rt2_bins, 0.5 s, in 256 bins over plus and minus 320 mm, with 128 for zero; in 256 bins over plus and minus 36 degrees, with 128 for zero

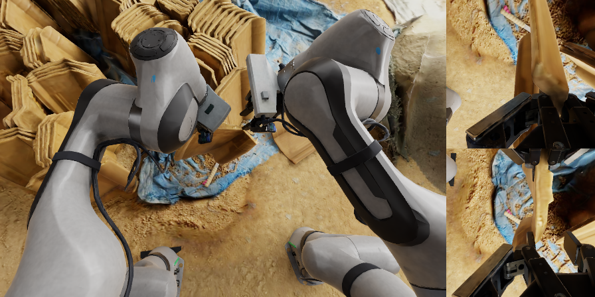R 395 -65 461, 1 50 -87, 100 -1 1, 40. L 393 39 432, 1 -16 -99, 100 0 1, 10. Camera 148 30 1015, 30 -4 -95, -13 -99 0

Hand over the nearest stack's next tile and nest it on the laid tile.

0 128 128 128 128 128 128 140 128 128 128 128 128 128 254
